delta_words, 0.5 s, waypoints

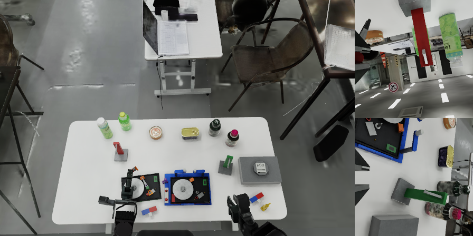R 253 1294 294, -16 64 75, 98 -1 21, 18. L -241 1310 425, 5 3 100, 18 -98 2, 16. Camera 1437, 0 87 49, 100 0 0

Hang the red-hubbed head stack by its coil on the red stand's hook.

R tipaway 0 close 1 L left 66 down 14 away 38 tipnear 2 ccw 20 tipright 23 close 16
